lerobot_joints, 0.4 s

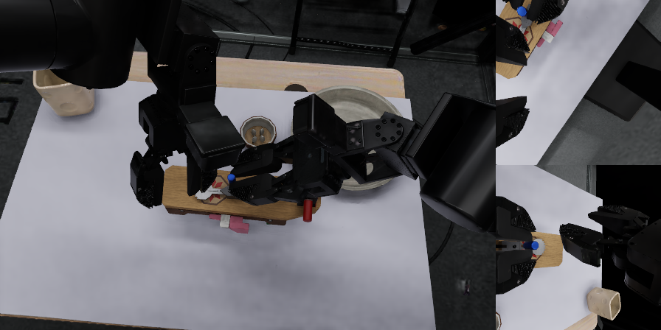R joints -57 -46 57 -121 -48 45 36, 389 53 181, 0 82 -57, 100 1 1, 11. L joints -136 23 -144 -101 47 -15 -77, 347 142 208, -40 11 -91, -46 83 31, 43. Camera 155 21 759, 41 3 -91, 7 -100 0
{"right_j1.pos": -56.5, "right_j2.pos": -45.5, "right_j3.pos": 56.6, "right_j4.pos": -121.0, "right_j5.pos": -47.7, "right_j6.pos": 45.4, "right_j7.pos": 36.4, "right_grip.pos": 14, "left_j1.pos": -136.3, "left_j2.pos": 22.7, "left_j3.pos": -144.5, "left_j4.pos": -100.9, "left_j5.pos": 47.0, "left_j6.pos": -15.0, "left_j7.pos": -77.3, "left_grip.pos": 52}

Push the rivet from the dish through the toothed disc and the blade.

{"right_j1.pos": -54.1, "right_j2.pos": -45.4, "right_j3.pos": 55.8, "right_j4.pos": -121.1, "right_j5.pos": -48.8, "right_j6.pos": 44.8, "right_j7.pos": 33.5, "right_grip.pos": 0, "left_j1.pos": -136.5, "left_j2.pos": 23.0, "left_j3.pos": -145.1, "left_j4.pos": -101.2, "left_j5.pos": 49.7, "left_j6.pos": -12.1, "left_j7.pos": -77.1, "left_grip.pos": 53}
